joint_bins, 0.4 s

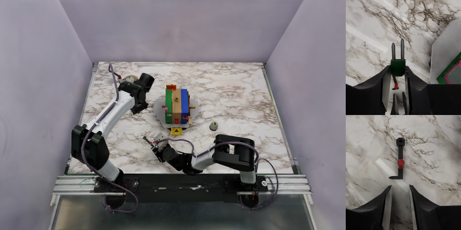R joints 77 112 42 45 29 10, 172 120 21, 64 67 -38, 73 -68 2, 27. L joints -25 92 82 -64 -26 -55, 320 210 159, 42 28 -86, 55 -83 0, 21. Camera -162 46 951, 50 -1 -87, -1 -100 1

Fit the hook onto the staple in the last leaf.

125 135 135 129 126 126 83 128 128 128 128 128 128 0
